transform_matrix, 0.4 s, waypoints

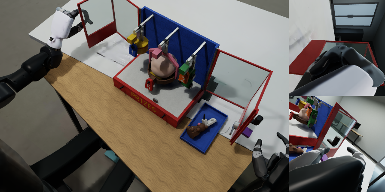R 580 -415 193, 60 80 1, 69 -52 50, 42, tips -22 102 165, -25 162 181, -27 98 112, -47 103 114, -63 103 107. L 572 360 185, 91 -37 -16, 15 -6 99, 36, tips 48 106 158, 50 165 163, 42 111 102, 62 113 95, 78 117 89. Camera 156 -340 821, 40 37 -84, 68 -74 0
right matrix: -0.407 0.688 0.601 0.580 0.298 -0.523 0.799 -0.415 0.864 0.504 0.008 0.193; gripper: 0.042; thumb: -0.022 0.102 0.165; index: -0.025 0.162 0.181; middle: -0.027 0.098 0.112; ring: -0.047 0.103 0.114; little: -0.063 0.103 0.107
left matrix: 0.379 0.152 0.913 0.572 0.925 -0.058 -0.375 0.360 -0.004 0.987 -0.163 0.185; gripper: 0.036; thumb: 0.048 0.106 0.158; index: 0.050 0.165 0.163; middle: 0.042 0.111 0.102; ring: 0.062 0.113 0.095; little: 0.078 0.117 0.089

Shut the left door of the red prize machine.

right matrix: -0.410 0.687 0.600 0.580 0.295 -0.523 0.800 -0.415 0.863 0.505 0.011 0.194; gripper: 0.038; index: -0.025 0.161 0.181
left matrix: 0.597 0.139 0.790 0.461 0.802 -0.095 -0.590 0.245 -0.007 0.986 -0.168 0.183; gripper: 0.026; thumb: 0.048 0.107 0.158; index: 0.050 0.166 0.163
